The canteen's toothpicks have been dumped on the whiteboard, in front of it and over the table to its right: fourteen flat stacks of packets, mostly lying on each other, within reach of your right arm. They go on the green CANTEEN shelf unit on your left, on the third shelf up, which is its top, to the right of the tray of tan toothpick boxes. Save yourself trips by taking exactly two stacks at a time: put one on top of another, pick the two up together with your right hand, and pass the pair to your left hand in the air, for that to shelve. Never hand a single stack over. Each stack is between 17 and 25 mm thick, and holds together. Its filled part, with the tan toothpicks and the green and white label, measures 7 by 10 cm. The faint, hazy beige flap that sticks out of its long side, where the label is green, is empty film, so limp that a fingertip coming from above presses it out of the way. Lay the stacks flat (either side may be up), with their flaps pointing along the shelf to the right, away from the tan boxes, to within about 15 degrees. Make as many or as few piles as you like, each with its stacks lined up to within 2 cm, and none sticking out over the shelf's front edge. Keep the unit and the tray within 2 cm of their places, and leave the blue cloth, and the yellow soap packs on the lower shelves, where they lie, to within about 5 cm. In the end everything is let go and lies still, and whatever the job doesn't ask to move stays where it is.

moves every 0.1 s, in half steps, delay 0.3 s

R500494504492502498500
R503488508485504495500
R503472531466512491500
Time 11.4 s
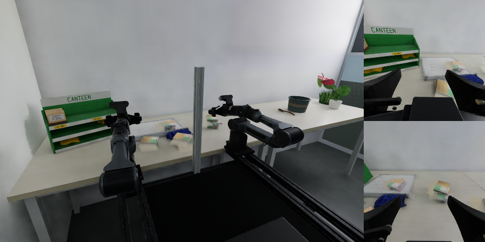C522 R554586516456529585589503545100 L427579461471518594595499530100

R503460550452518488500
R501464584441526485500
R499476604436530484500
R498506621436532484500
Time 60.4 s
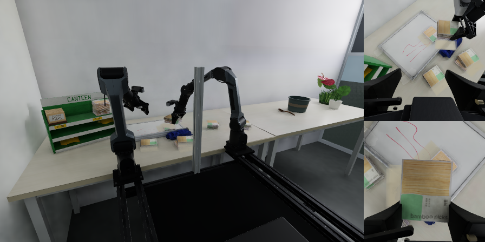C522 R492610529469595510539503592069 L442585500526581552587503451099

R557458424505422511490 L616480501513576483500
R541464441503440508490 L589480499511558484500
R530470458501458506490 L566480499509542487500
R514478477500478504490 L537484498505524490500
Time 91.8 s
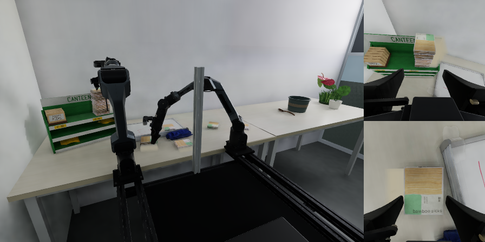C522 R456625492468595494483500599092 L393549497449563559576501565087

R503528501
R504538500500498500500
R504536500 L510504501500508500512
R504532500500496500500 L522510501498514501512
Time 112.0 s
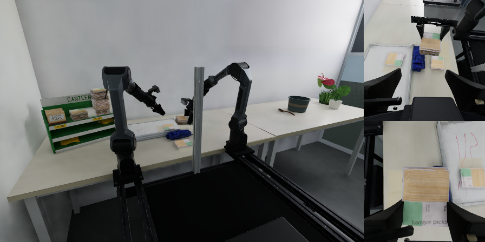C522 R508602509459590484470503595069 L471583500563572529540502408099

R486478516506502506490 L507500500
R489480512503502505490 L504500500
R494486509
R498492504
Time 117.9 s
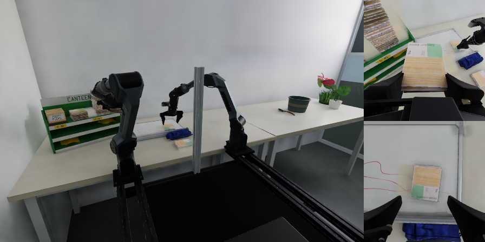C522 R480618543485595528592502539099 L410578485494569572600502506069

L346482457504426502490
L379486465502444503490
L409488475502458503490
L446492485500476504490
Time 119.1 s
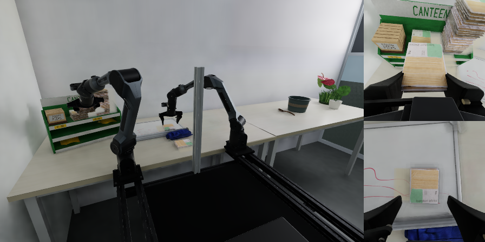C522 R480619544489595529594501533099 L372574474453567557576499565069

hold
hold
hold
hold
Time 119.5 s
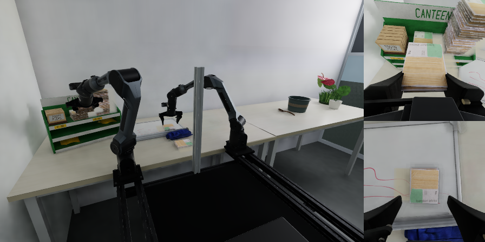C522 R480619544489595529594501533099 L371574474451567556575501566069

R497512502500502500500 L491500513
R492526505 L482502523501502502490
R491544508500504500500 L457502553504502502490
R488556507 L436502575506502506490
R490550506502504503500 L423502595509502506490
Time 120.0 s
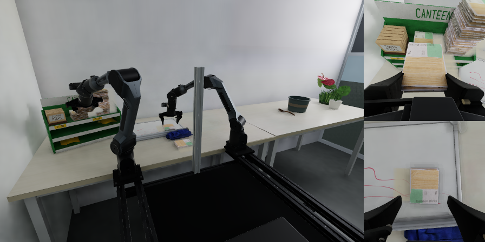C522 R480620544490595529594500533099 L370574475451567556575501566069

R490540504503504505500 L417502601509502506490
R494522501500502504492 L429510590506500506490
R497512499500502504492 L443520576505500504490
R499506498499502503485 L468524546
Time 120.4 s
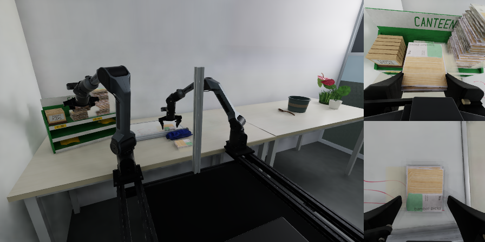C522 R479628545491595529595499533100 L359575486450565557576500565069

R499504498499502503485 L485526526
R499488498499502503485 L497514511503502501520
R501472497499502503485 L501502506502502503520
R506444494498494501485 L505500504501502502513
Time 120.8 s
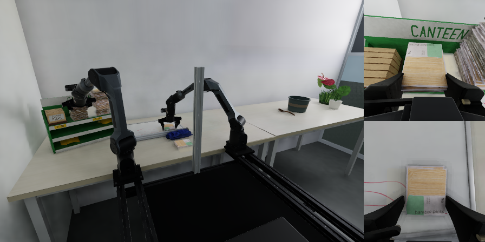C522 R479630545490595530594499533084 L350580497449563558575500566069

R510420489501484502485 L509506504
R522428479501458502485 L519498493
R534452472501440502485 L529488482
R545478467501424502492 L553466453
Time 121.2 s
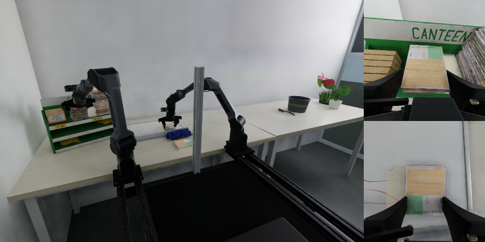C522 R479626545491595529594499535069 L348580498447561559575501567088

R544490465501416502492 L575454427497504495500
R543490466503412505492 L593456407496504493500
R540488466503412505490 L599466398496504493500
R541486467504412507490 L582486416496502490500
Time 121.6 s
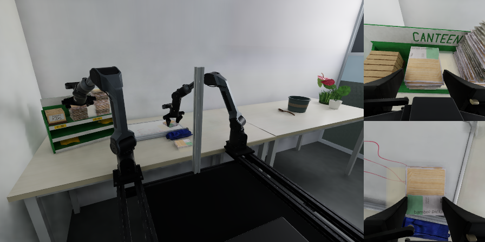C522 R486620540483596523577498564069 L352574495446559560575502566088

R543488466503412505490 L563500439496504490500
R544488465503412505490 L538512467495502492500
R545490462503412505490 L524518482496502493500
R546490460500416504490 L516518492496502493500
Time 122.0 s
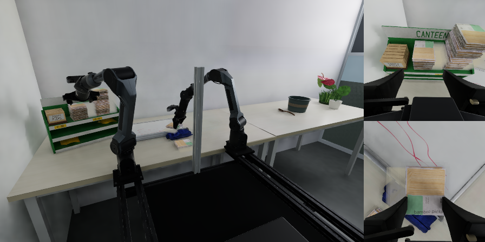C522 R494620533474596509535500594069 L365565480446559560575502566088

R544492461499420503490 L515518493496502493500
R533490470499440503490 L514518496496504493500
R525492475499458503490 L514518496497504495500
R512492485499480503490 L510514496497502495500
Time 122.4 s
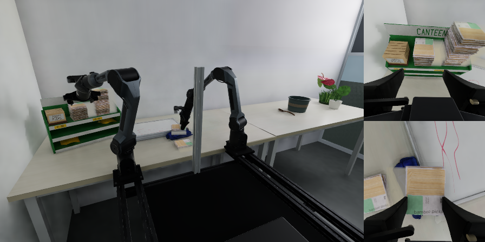C522 R501620528471596496487500599069 L367565478446559560575502566088

R505492492498492504490 L506508499
R502490496 L502502499
R501490497 L502500499
R501492497
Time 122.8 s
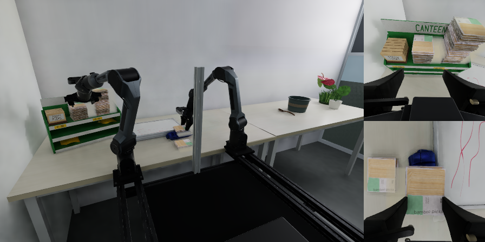C522 R505619525473596489463500593069 L368567477448561560576501565088

R501492497
R501492497
R501496497
hold
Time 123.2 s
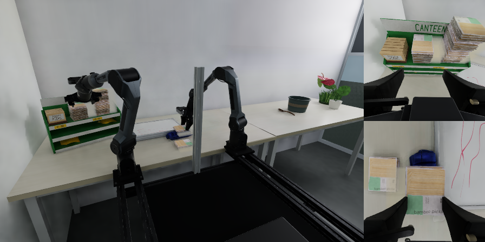C522 R505619524472595488462500593069 L369567477448562560576501565088

hold
hold
hold
R500502486
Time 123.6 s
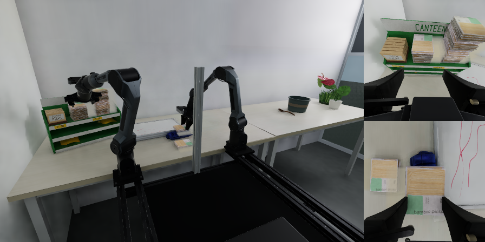C522 R505618524471595488463501593069 L369567477448562559576501565088

R501502471
R501506431501502502490
R501508400
R501510374503504505490
R502512364503506505490
R500524391503506505490
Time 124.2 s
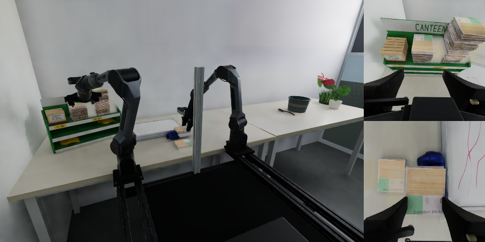C522 R507619517472595487462502593069 L369567477448562559576501565088

R498536421503506505490
R494538464502506503490
R492536491504504502490
R492524503504502502525
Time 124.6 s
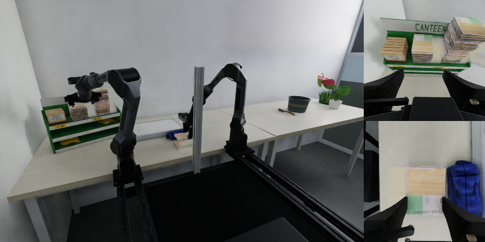C522 R508622495471595487462501593069 L369567477448562559576501565088

R495516503503500501525
R498510504503500501516
R501510502
R501510502
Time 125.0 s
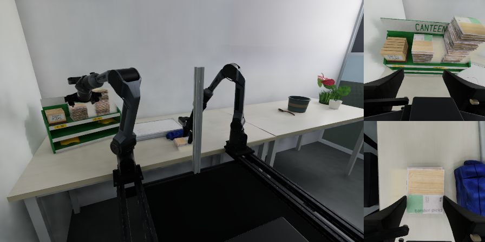C522 R507625492469594488465500594083 L369567477448562559576501565088

R501510502
R501508502
R502512499 L515504505500508500512
R502514499499500498500 L530506510498516501512
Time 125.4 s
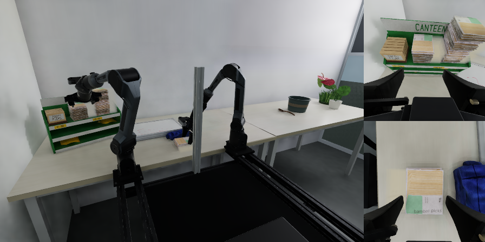C522 R507626492468594489465499594092 L369567477448562559576501565088

R502522499497502499500 L571514519497538502507
R502526499 L603518530496556500500
R502526499497502502500 L634520537496572500500
R502520499 L649522541496580500500
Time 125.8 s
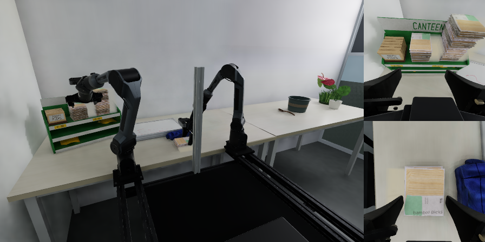C522 R507628492469594489465499594092 L372568477451562561579502561099

R501512502498502501492 L654522543497582502500
R499504503500502500492 L657522543497582502500
R502502503500502500485 L656520542496582500500
R500500504500502500485 L656520539496582500500
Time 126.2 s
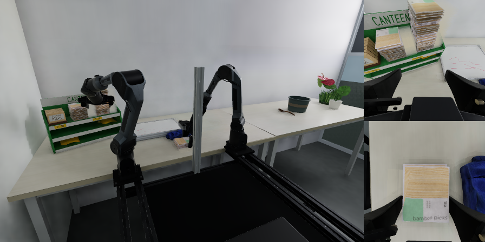C522 R507632492468594488465500594090 L392571482476564573596503528099

R502486503500502500485 L657522536496582500500
R501472502499502498485 L654526536494582499500
R500434504498502501485 L653526534494582499500
R496400509498502504485 L652522535494580499500
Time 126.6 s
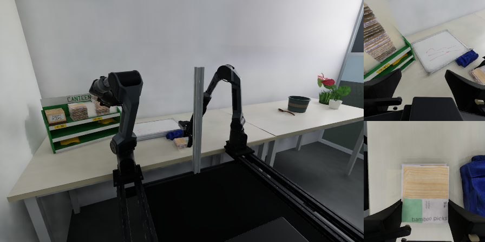C522 R507632492468594489466500594072 L416574488508566574598506483099

R491378539496502509492 L650516536497580499500
R490372563496504512492 L650516536497580499500
R492378581496504517492 L646516534496578498500
R491386588497504518490 L641514532496574498500
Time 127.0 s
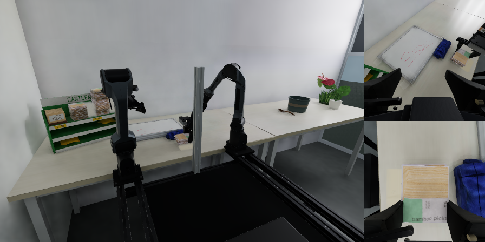C522 R508623493468594488466501594069 L441580493539570560581505441099

R494412570498502515490 L607510525497558499500
R495434548500500512490 L579506517497542499500
R496458524500498507490 L543504508500524500500
R496472509 L521500503500514500500
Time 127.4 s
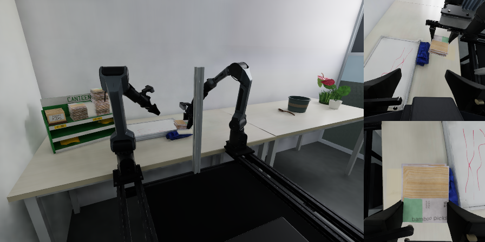C522 R506606506461591486470501595069 L464583499560571537550503413099

R495480503 L510498501500508500500
R495484503 L508498502
R495484503 L508498502
R495484503 L507498503
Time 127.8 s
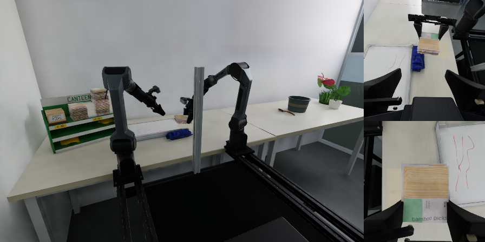C522 R506601510458590485470501595069 L471584500563572528539502408099

R495486503 L506500501
R497488502
R498492501
R500496500
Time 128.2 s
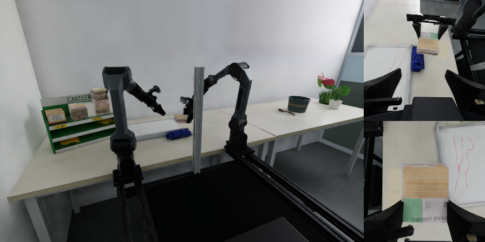C522 R506600510458590485469501595069 L471584500564572527537502407099

hold
hold
hold
hold
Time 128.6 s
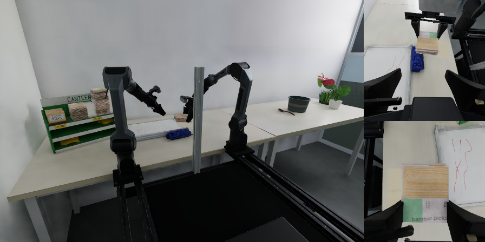C522 R506599510457589486469501595069 L472584500564572527536502407099

L518502506
L537508510498502501500
L580518523496504505500
L616526538494504506500
L614546539495502508500
L596564537497500507500
L559564529499496506500
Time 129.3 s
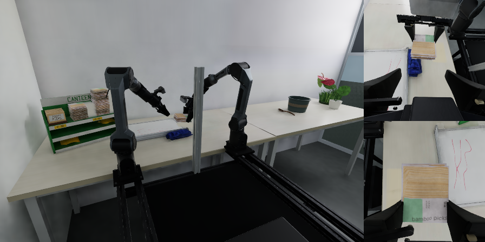C522 R506599510457589486469500595069 L481585501565573522531500405099

L535556525501494502500
L514528519503494501492
L504510514504494500492
L498502508503496501485
